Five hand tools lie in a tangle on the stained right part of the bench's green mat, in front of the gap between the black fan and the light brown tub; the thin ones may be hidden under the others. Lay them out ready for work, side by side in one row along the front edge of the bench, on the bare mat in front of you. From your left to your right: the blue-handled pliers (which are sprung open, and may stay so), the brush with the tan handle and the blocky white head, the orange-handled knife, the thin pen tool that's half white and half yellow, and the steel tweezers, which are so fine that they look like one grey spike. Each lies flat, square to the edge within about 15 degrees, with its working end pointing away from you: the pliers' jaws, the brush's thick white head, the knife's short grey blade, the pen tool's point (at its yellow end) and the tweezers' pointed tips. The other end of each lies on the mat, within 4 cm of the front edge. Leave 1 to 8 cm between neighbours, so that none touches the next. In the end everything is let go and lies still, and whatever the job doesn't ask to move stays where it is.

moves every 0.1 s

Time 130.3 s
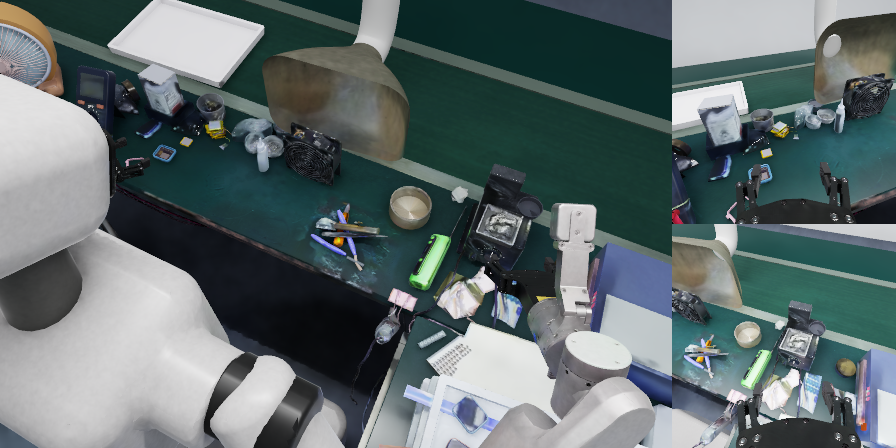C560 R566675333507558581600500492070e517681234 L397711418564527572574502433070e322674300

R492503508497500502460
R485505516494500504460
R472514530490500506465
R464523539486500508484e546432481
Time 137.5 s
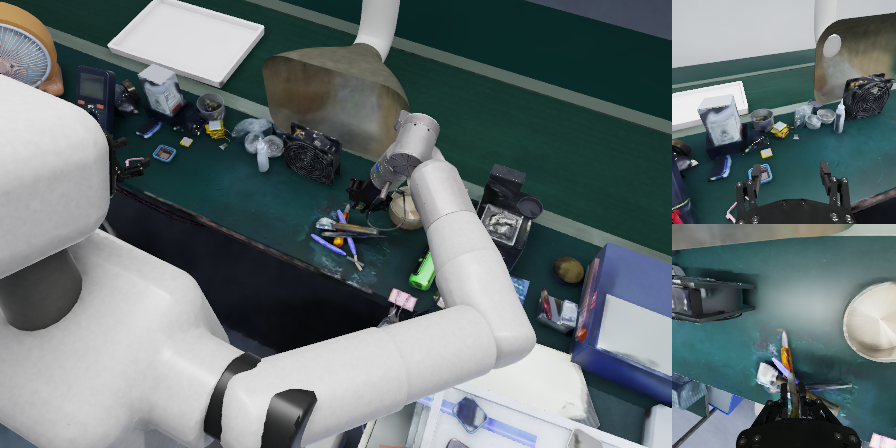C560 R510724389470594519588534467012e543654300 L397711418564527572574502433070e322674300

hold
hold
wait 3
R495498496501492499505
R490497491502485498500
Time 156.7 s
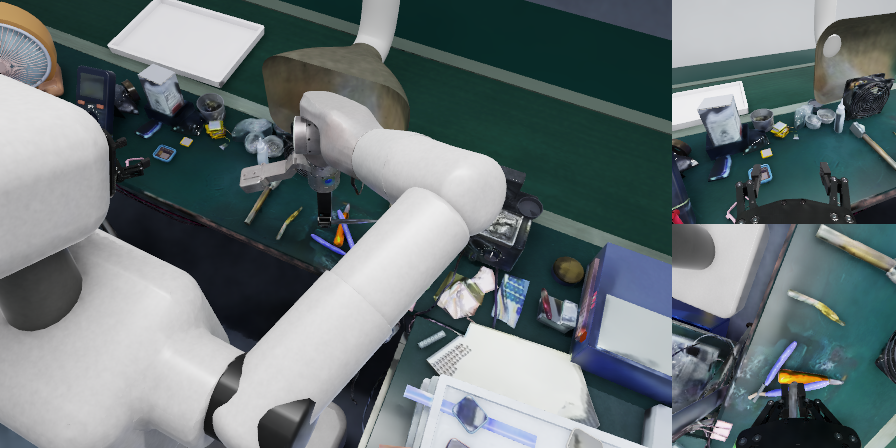C560 R493726382499600500500500600010e529619325 L397711418564527572574502433070e322674300

R486490499499471500491
R481494499499461500491
R478501498499457500491
R478506498499455500491e491507509
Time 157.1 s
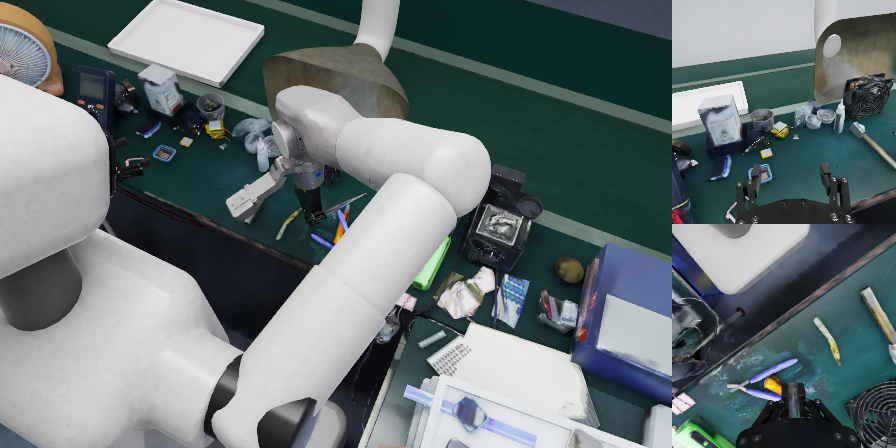C560 R486724382499600499446500584010e525616328 L397711418564527572574502433070e322674300

R478520497499455501491e491519512
R475532497499456503491
R482540496498471501491
R491543496498487500491
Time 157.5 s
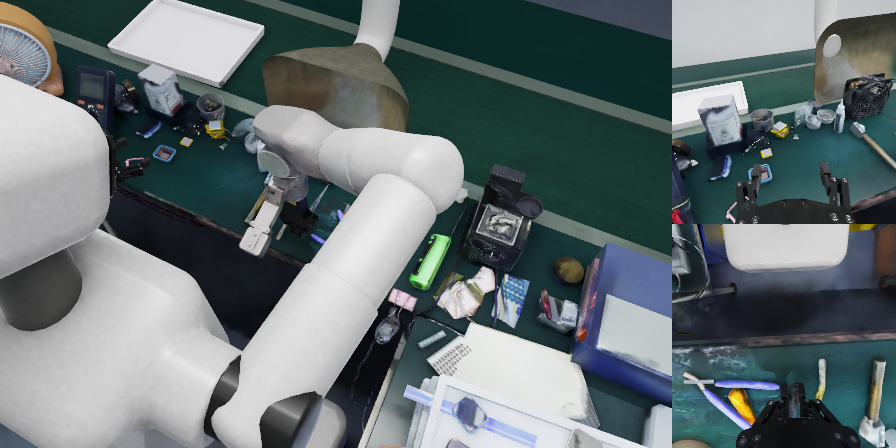C560 R479736382499600498412500547010e520624333 L397711418564527572574502433070e322674300

R496534497499496500491e499532503
R498523496e504527499
R496512497
R499505499
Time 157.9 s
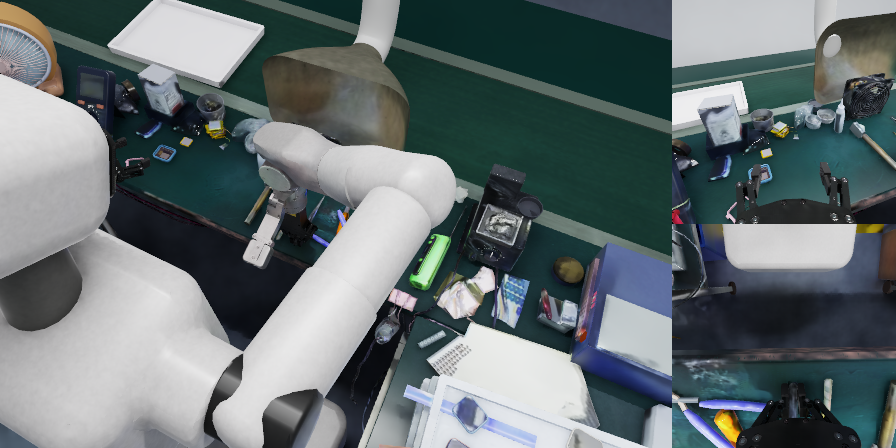C560 R478744381499600498411500545010e520632333 L397711418564527572574502433070e322674300

R500503499
R500502498
R500502498
R500502498
R500502498
R500502499
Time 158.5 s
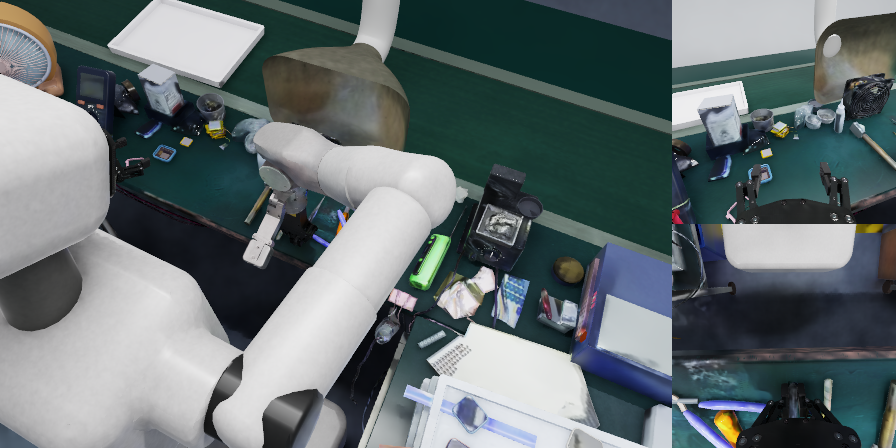C560 R478744381499600498411500545010e520632333 L397711418564527572574502433070e322674300

R500501498500500501514
R500500498499500501513
R500500498499500500510
hold
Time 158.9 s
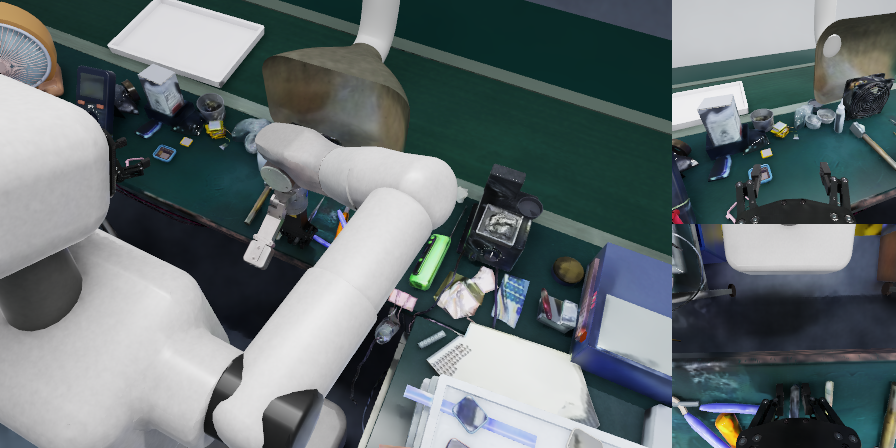C560 R478744381498600497411500545021e520632333 L397711418564527572574502433070e322674300

hold
hold
R500488501
R500477501
R502461502501509498500
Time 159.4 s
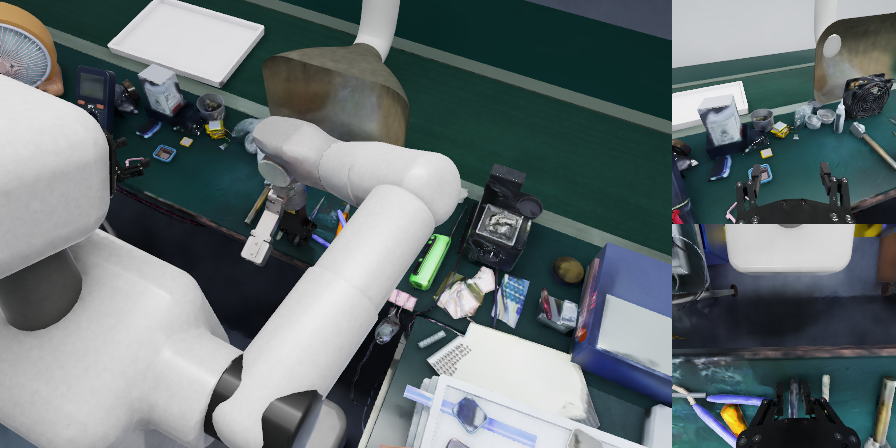C560 R478738380499600496412501548021e521629333 L397711418564527572574502433070e322674300

R506452502501518495500
R509460503503529493500e507482493
R511474503504537491500e503490496
R511488498504539491500
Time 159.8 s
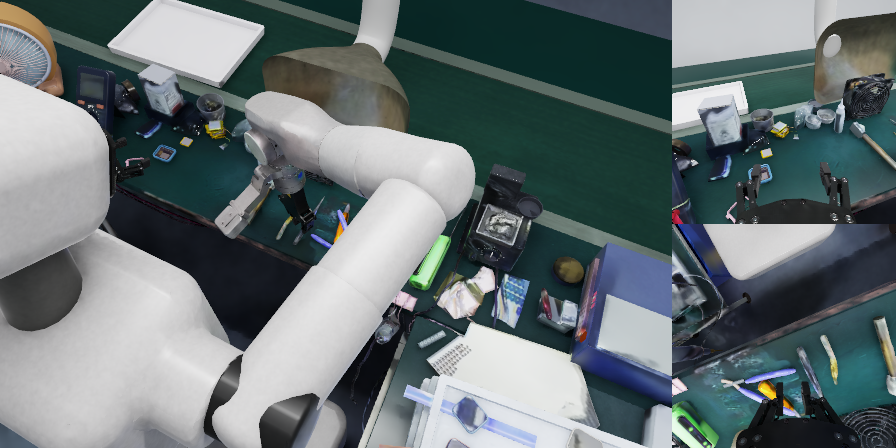C560 R482725380510600498444507582021e523622331 L397711418564527572574502433070e322674300

R510493499505538490500
R509499498506538491500
R508502499507538491500
R508507498508537491500
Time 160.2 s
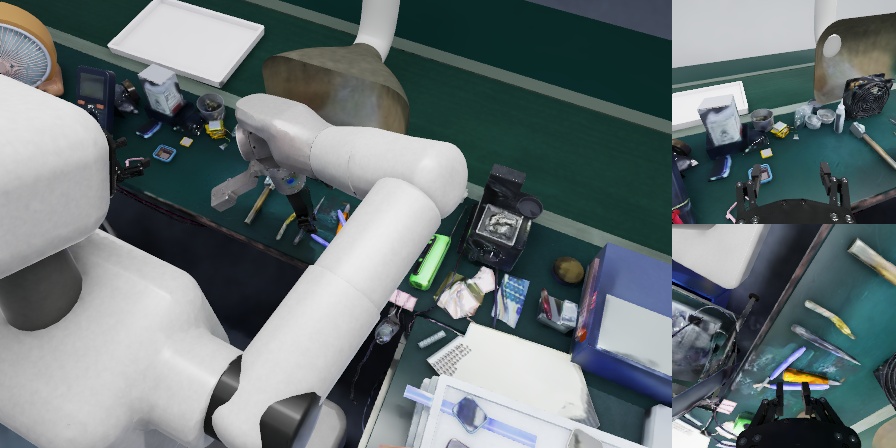C560 R488725380523597498499502600021e521624332 L397711418564527572574502433070e322674300

R508509499510537491500
R508514497511536492500
R507518497511534492500
R514517501511530489500e457468519
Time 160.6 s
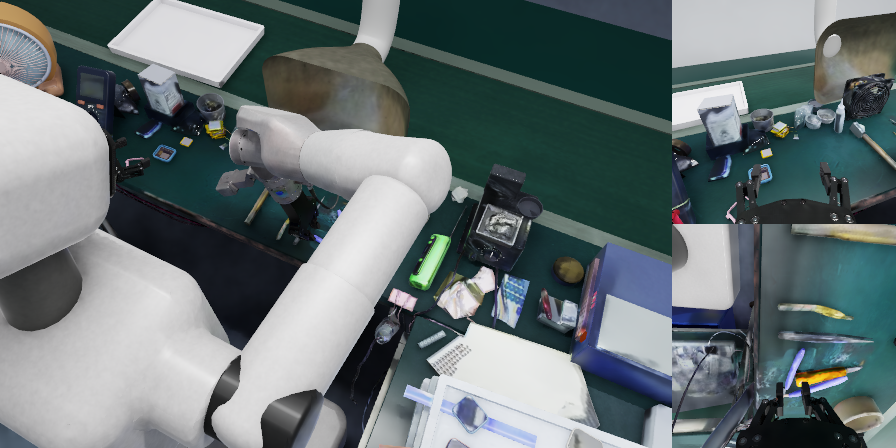C560 R487730379527596498536492593021e517625335 L397711418564527572574502433070e322674300

R519519502511530487500e463482517
R520514502509524488500e471489513
R519508501506517490500e480493508
R514502501503509493500e488496505
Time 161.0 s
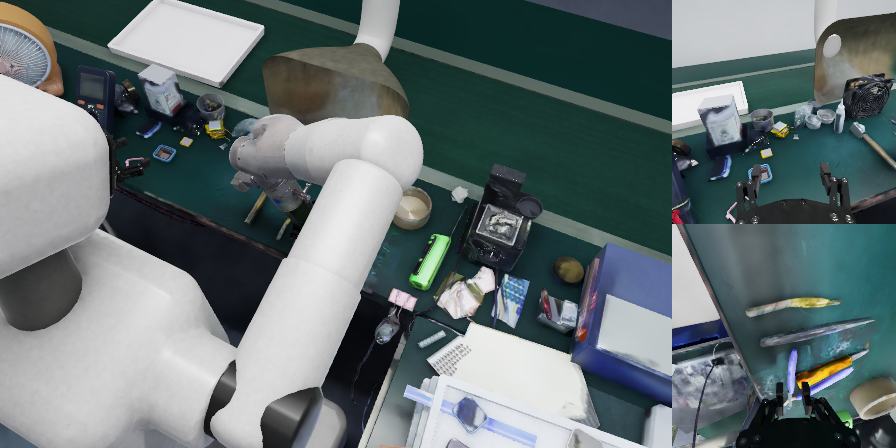C560 R491735379535594498555481582021e510622338 L397711418564527572574502433070e322674300

R505499502501501497500
R500499502
hold
hold
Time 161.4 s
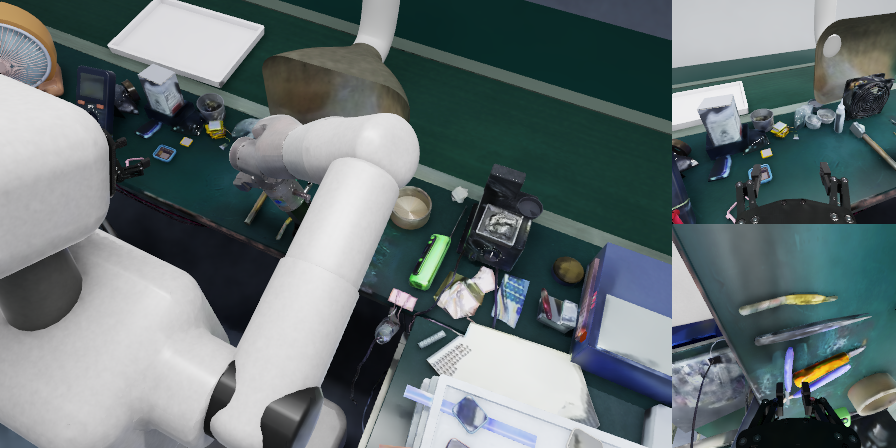C560 R492734379536593498555480581021e509622338 L397711418564527572574502433070e322674300

hold
R499503502503501503500
R499507502505501506500
R499510500506502508500
R499509499504502507500
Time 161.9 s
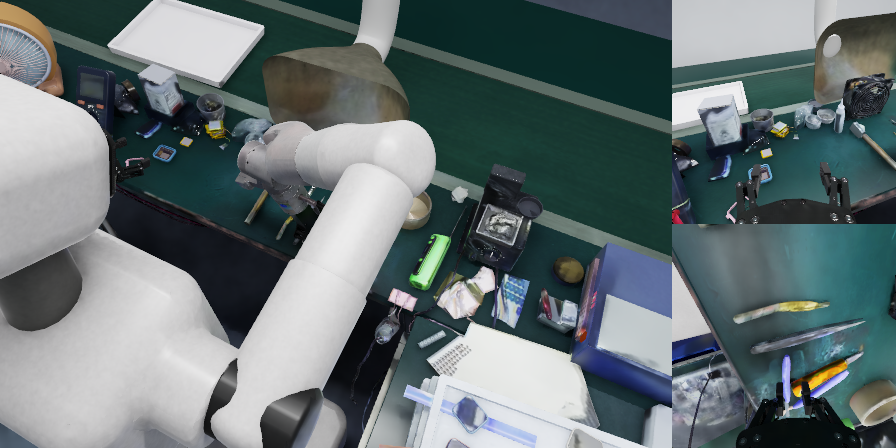C560 R492737380530595505557478579021e513622337 L397711418564527572574502433070e322674300

R499509498501501504500e504501498
R499509499e498503501
R500510500
R499511500
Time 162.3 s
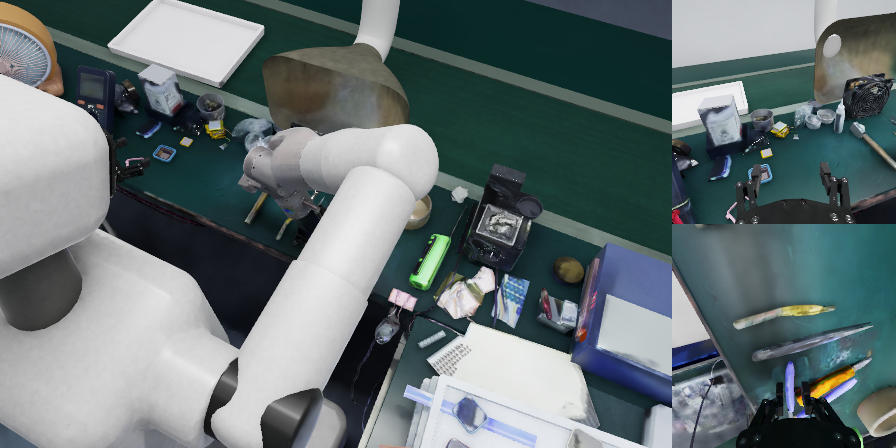C560 R492740380528596505558479579021e514624336 L397711418564527572574502433070e322674300

R499511499
R499507500
R499503500
hold
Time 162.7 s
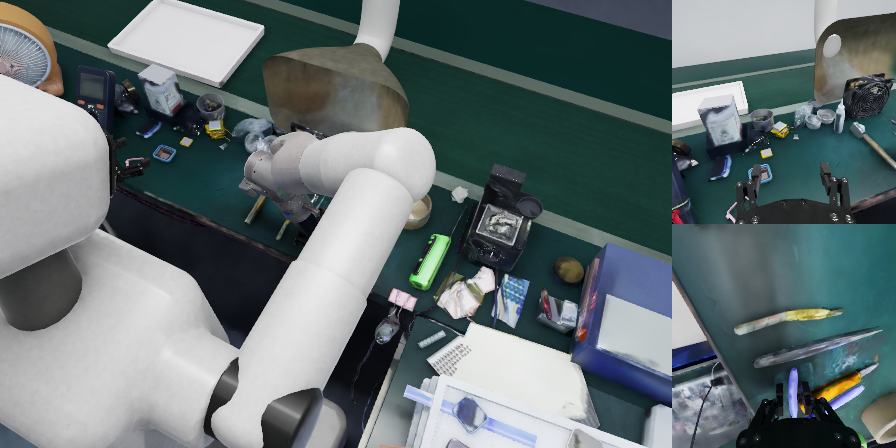C560 R492743380528596505558480579021e514625337 L397711418564527572574502433070e322674300

hold
R499502500501500500479
R499503500501500500479
R499502499500500501489
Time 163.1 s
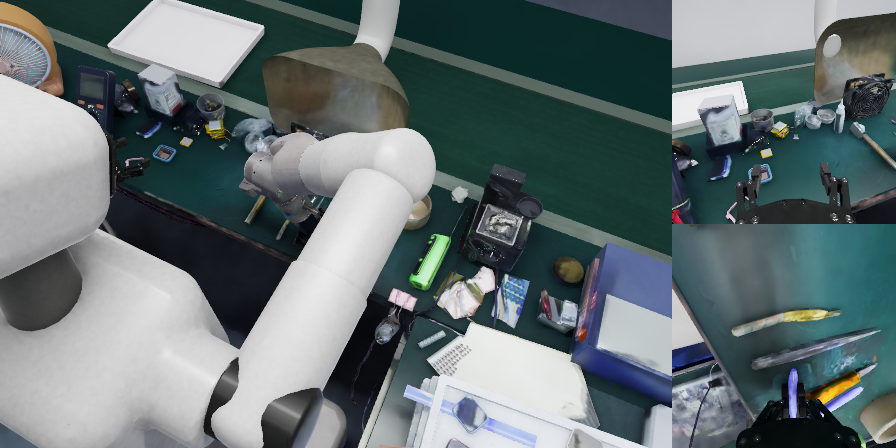C560 R492743380528596506558478579009e514626337 L397711418564527572574502433070e322674300

R499502499499500501491
R498495499499500500491
R499488499500500500491
R499477500
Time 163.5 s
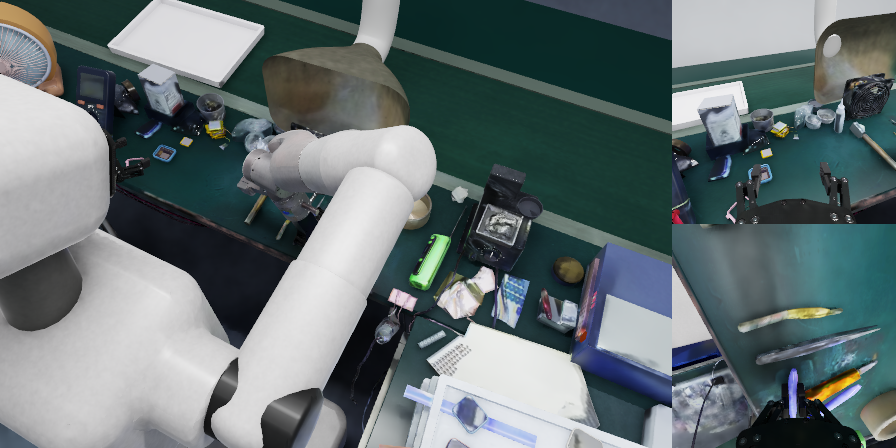C560 R491740379527596504558480579009e514624336 L397711418564527572574502433070e322674300

R501470501
R502472503
R502478502
R501488501
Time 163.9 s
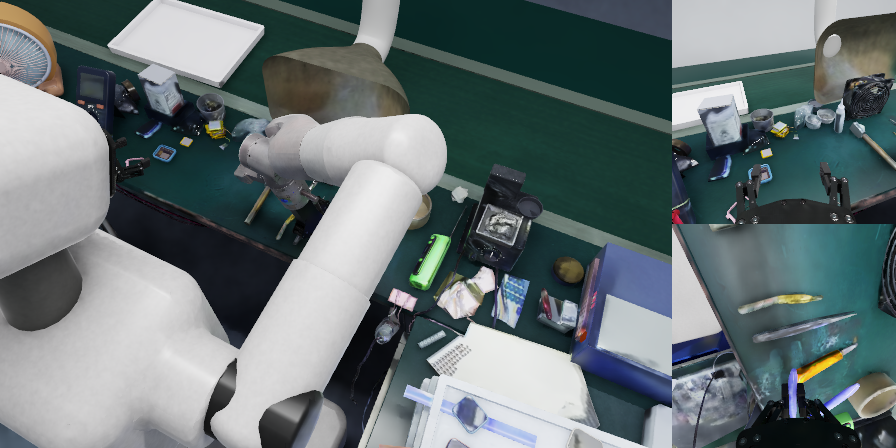C560 R491731380528596505558479579009e515617335 L397711418564527572574502433070e322674300

R500495501e498493500
Re497496500
hold
hold
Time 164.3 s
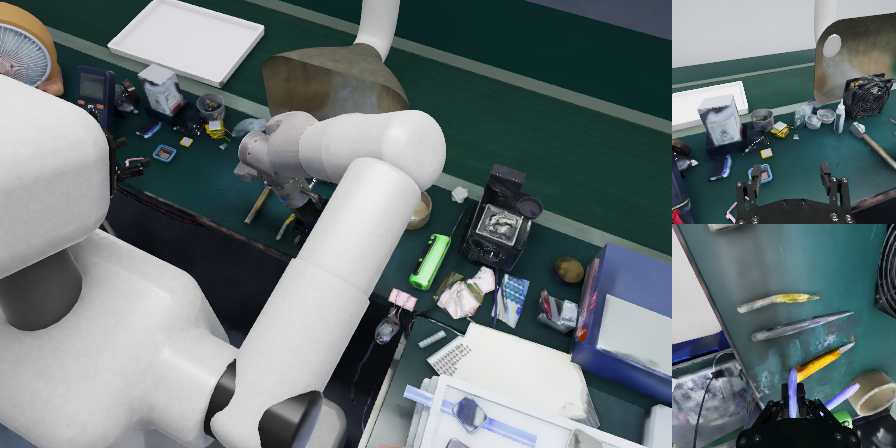C560 R491730380528596505558479579009e514615335 L397711418564527572574502433070e322674300

hold
R493495501499492501491
R486490501497484502491
R473488504495472502491
R465489507494462503491
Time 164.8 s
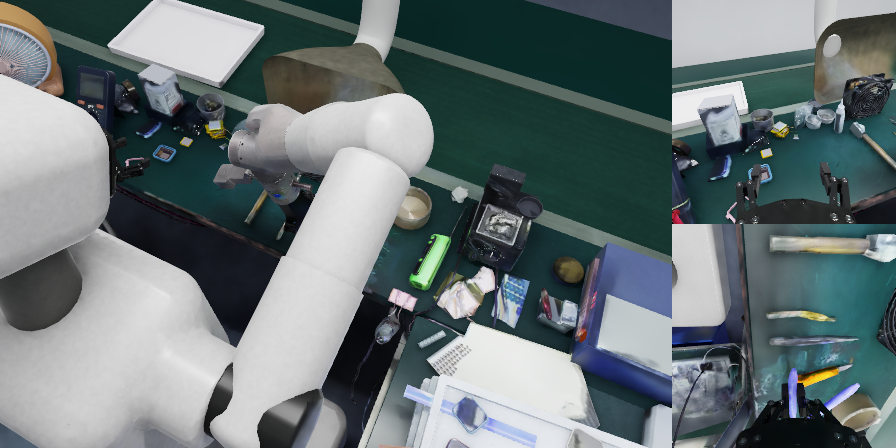C560 R483727381521597507532486594009e510611335 L397711418564527572574502433070e322674300

R462491509495456502491e479487505
R465492511496455501491e487496504
R461497511496456503491
R462498515497456502491
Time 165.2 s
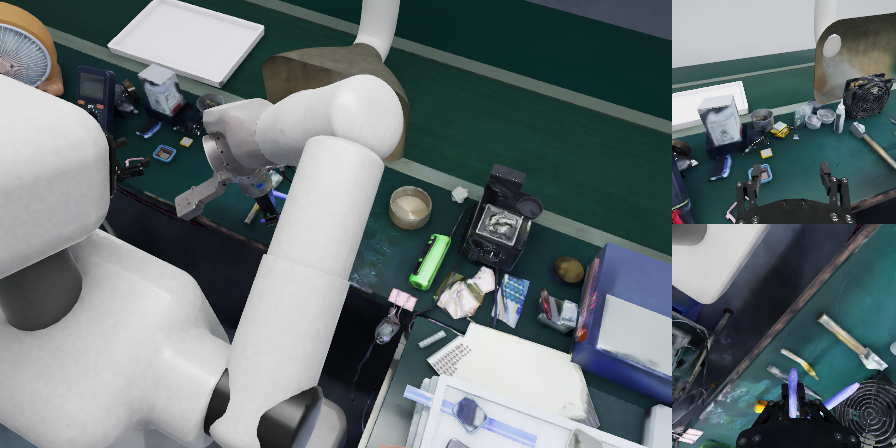C560 R467725385511599512466492594009e503607337 L397711418564527572574502433070e322674300

R466500518499456500491e491512507
R466501520501455500491e498521507
R462507517500457501491
R463509517501456500491
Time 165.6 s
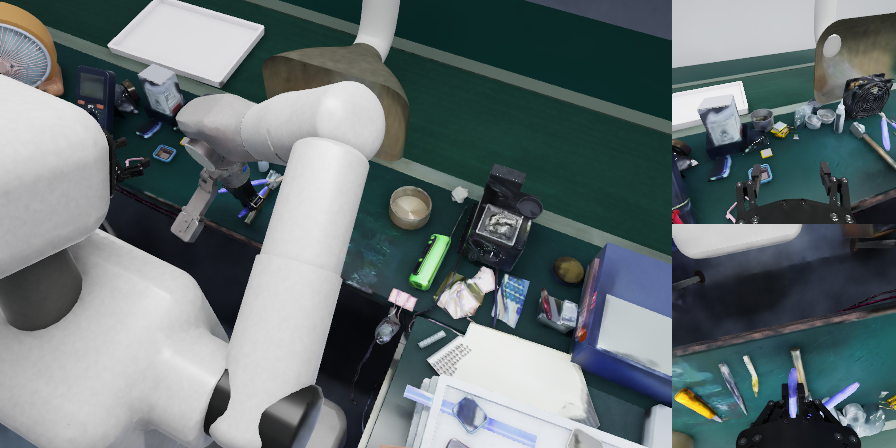C560 R453726394502598518415492552009e499614340 L397711418564527572574502433070e322674300

R465515523503455499491e501545509
R467522527504457499491e507565507
R479533522501473501491
R491540515499488502491
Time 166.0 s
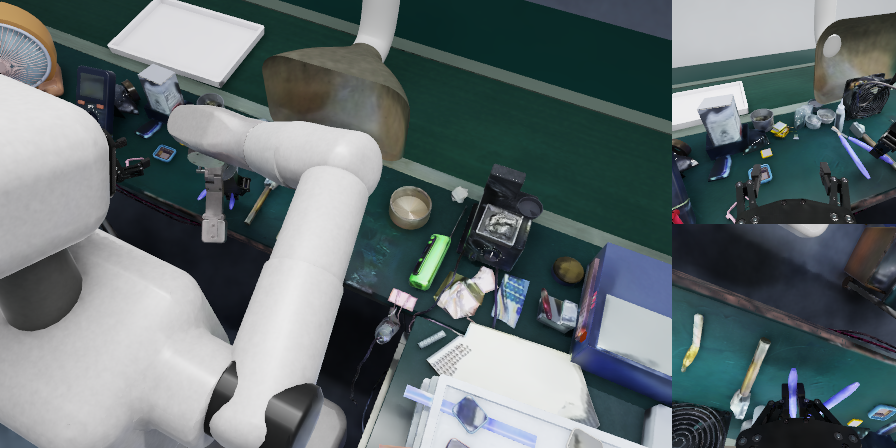C560 R444735405495597522400495501009e499633343 L397711418564527572574502433070e322674300

R495532507499496502491
R494524498498500503492
R497512498
R499504498
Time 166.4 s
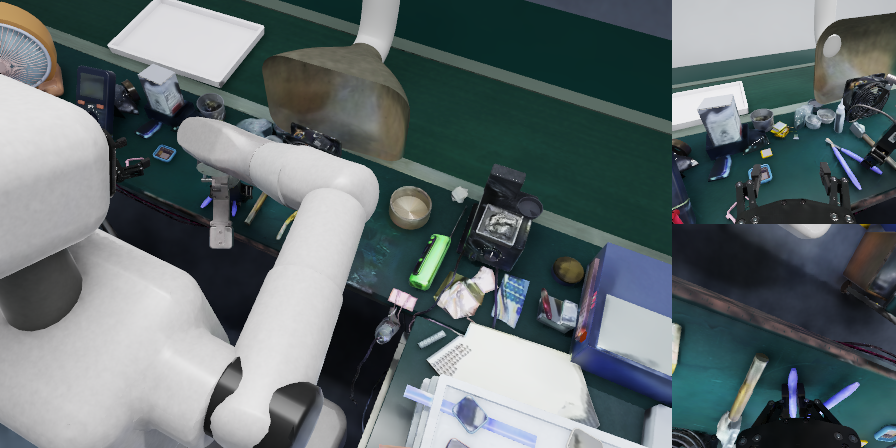C560 R443742405493598521400493499009e498644342 L397711418564527572574502433070e322674300

R499500500
hold
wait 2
R500499501500500500514
R500498501500500500513
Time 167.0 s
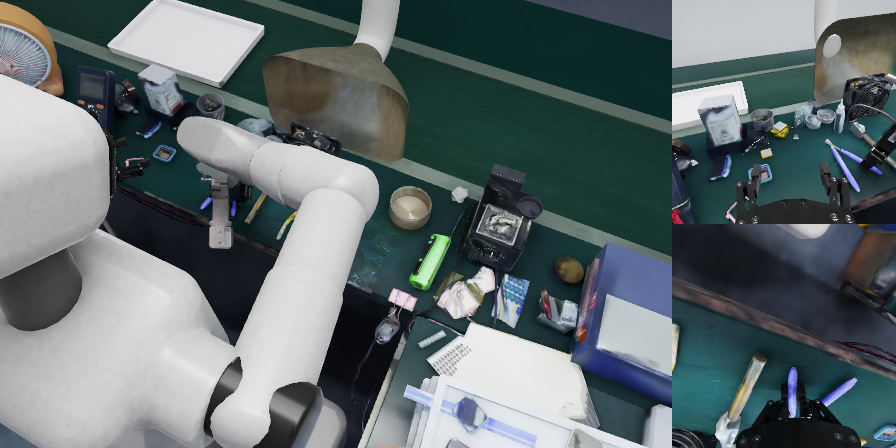C560 R442742405492598521400492499015e498644342 L397711418564527572574502433070e322674300

R500498500500500500510
Re502505498
Re502505498
R500502498
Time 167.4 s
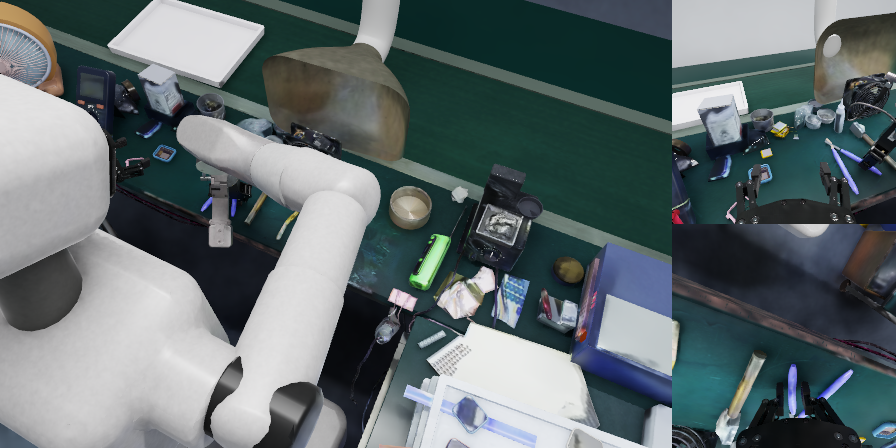C560 R442742406492597521400492499020e499645341 L397711418564527572574502433070e322674300

hold
hold
hold
R500489500500500500511
R500477500500500500511
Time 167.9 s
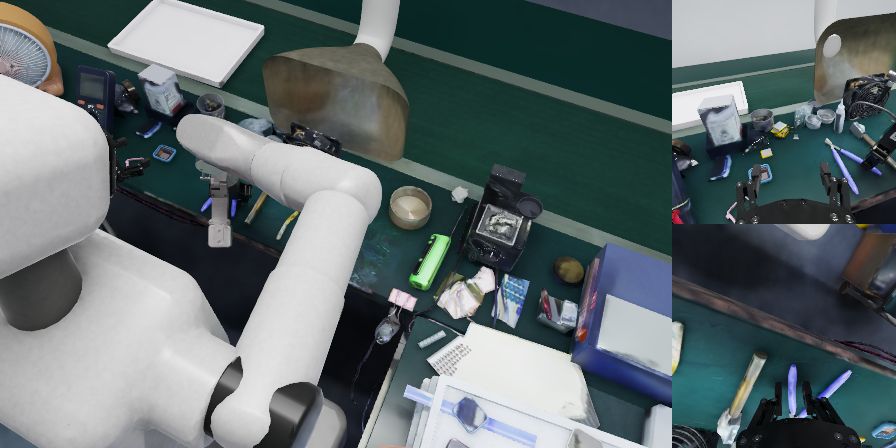C560 R442740405492598520400492499027e501644341 L397711418564527572574502433070e322674300

R512461498499501499508
R526453495498503499500e531485492
R546463493497505499500e542491485
R557479487495507500500
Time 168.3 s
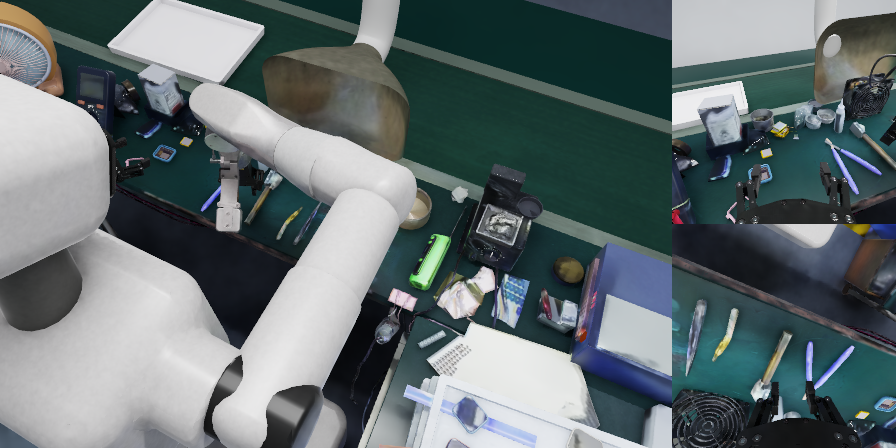C560 R454725401494599516400493504031e512639337 L397711418564527572574502433070e322674300

R566492484494508499500
R566498484494508499500
R567506483494508498500
R567510483494508498500
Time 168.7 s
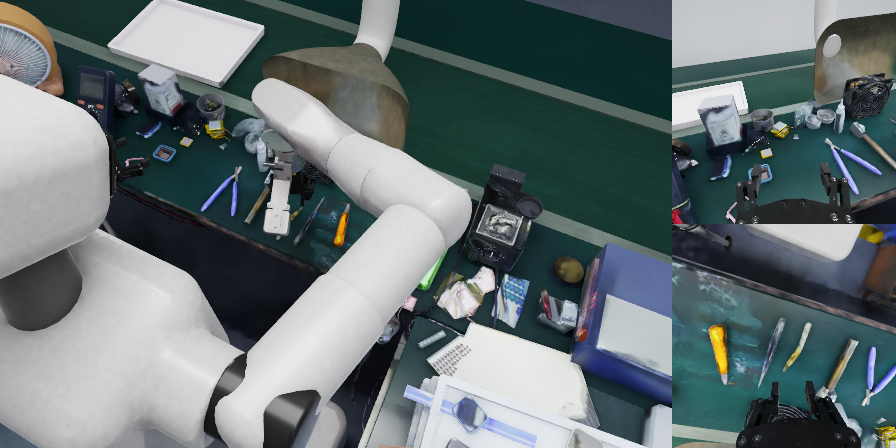C560 R480725394497600507401496515031e526637329 L397711418564527572574502433070e322674300

R562516483494508498500
R558520484495508498500
R542523488496505498500
R527522493497503499500
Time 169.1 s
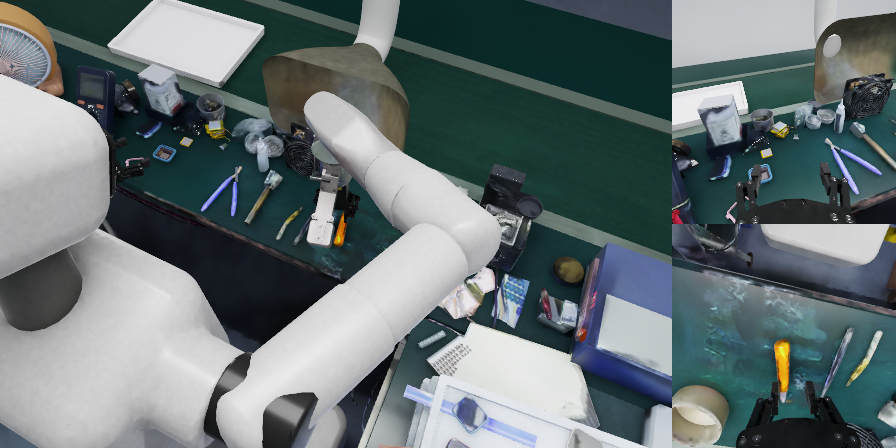C560 R500733389500600501403500523031e532638323 L397711418564527572574502433070e322674300

R510513496
R504505498
hold
hold
R501504500
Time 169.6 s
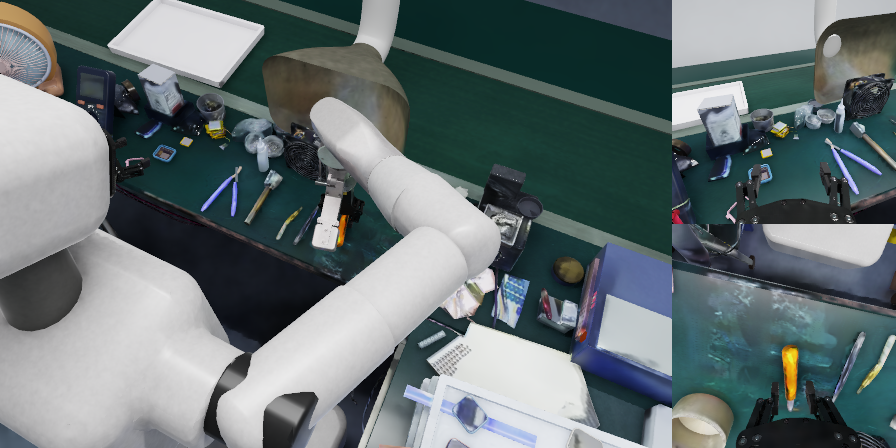C560 R501735388500600500403500523031e532640322 L397711418564527572574502433070e322674300

R501508500
R500511500
R499508500
R499508500
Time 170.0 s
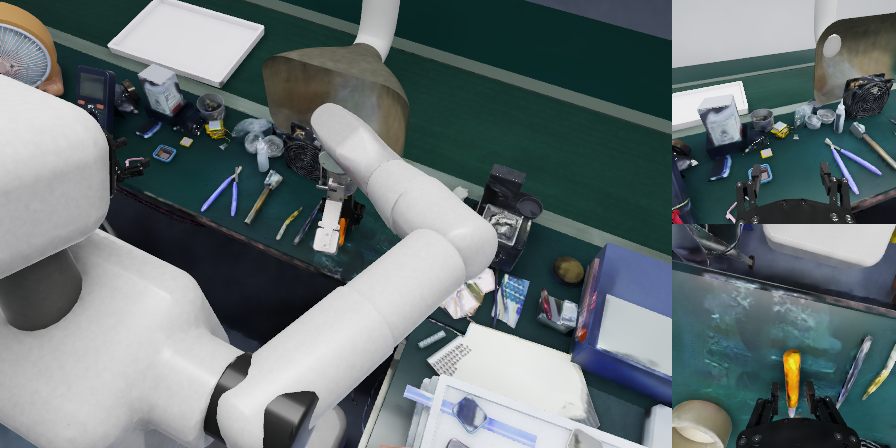C560 R502739388500600500403500523031e532642323 L397711418564527572574502433070e322674300

R499509501
R499511500
R499511500
R499511500
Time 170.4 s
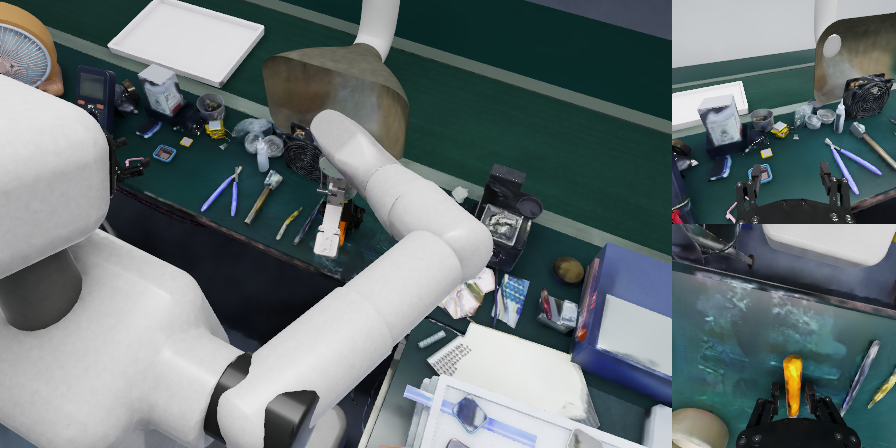C560 R502742388500600500403500523031e531644323 L397711418564527572574502433070e322674300

R499507500
R499503500
hold
hold
hold
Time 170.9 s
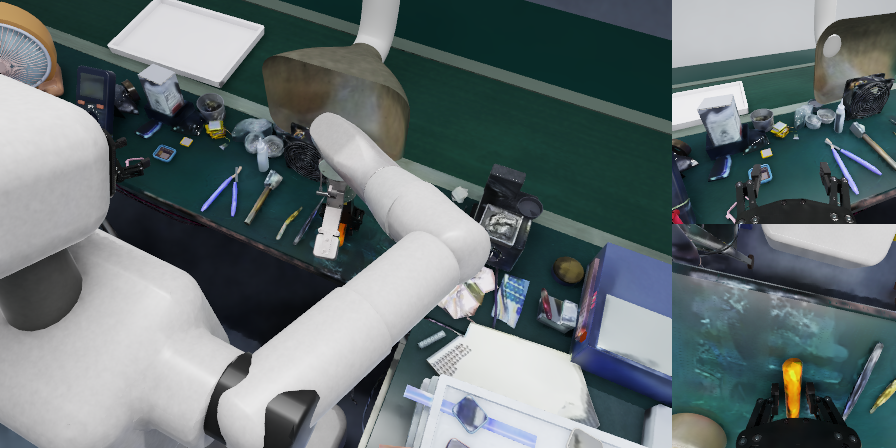C560 R502744388500600500403500523031e531644323 L397711418564527572574502433070e322674300

R500500501500500500468
R500500500500500500468
R500500500500500500480
R500500500500500500482
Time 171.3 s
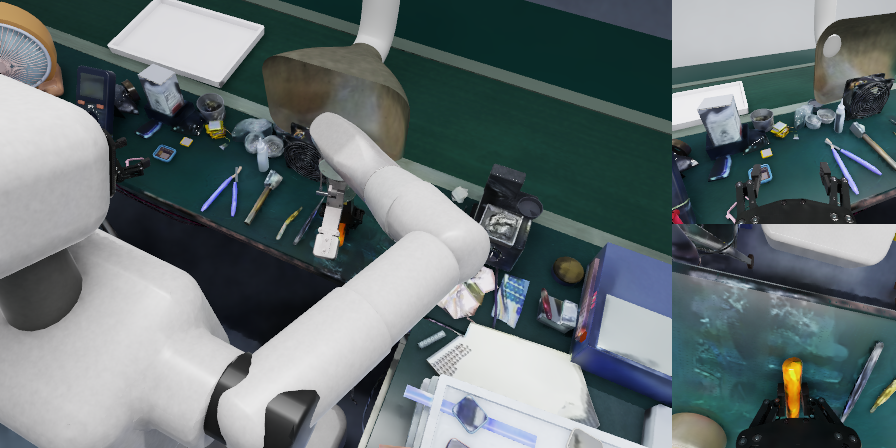C560 R502744388500600500403500524018e531644323 L397711418564527572574502433070e322674300

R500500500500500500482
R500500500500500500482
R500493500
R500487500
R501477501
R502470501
